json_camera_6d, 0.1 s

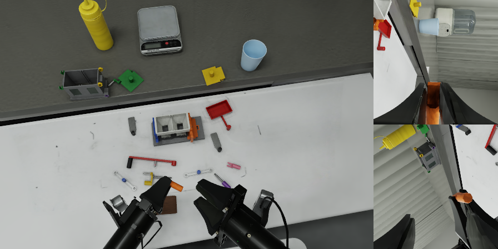R 32 149 515, -70 -47 53, -17 84 52, 48. L -51 140 570, 55 -73 40, 7 -44 -89, 11. Camera 794, 0 -38 -92
{"right": {"position": [0.032, 0.149, 0.515], "rotation": [0.690, -0.278, 0.669, -0.171, 0.835, 0.523], "gripper": 0.048}, "left": {"position": [-0.051, 0.140, 0.570], "rotation": [-0.829, -0.523, 0.197, 0.068, -0.443, -0.894], "gripper": 0.011}}

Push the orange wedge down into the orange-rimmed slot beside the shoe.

{"right": {"position": [0.034, 0.144, 0.515], "rotation": [0.709, -0.269, 0.652, -0.209, 0.803, 0.558], "gripper": 0.047}, "left": {"position": [-0.041, 0.119, 0.534], "rotation": [-0.825, -0.522, 0.214, -0.046, -0.316, -0.948], "gripper": 0.000}}
